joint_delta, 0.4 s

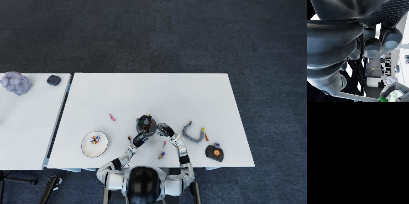R joints -12 -32 18 1 44 -7 35, 280 -42 240, -37 71 61, 93 31 20, 16, tips -41 79 127, -39 108 127, -32 75 77, -47 78 73, -57 81 60. L joints -4 33 -56 -5 -96 -27 -23, 266 39 194, 18 -25 95, 88 -40 -27, 13, tips 15 82 129, 12 109 128, 14 81 76, 29 84 75, 42 84 66. Camera -6 -28 1121, 48 2 -88, 8 -100 2

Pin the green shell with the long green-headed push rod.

R516455472464497521455504t500500500i500500500 L500500500500500500500487t500500500l500500500
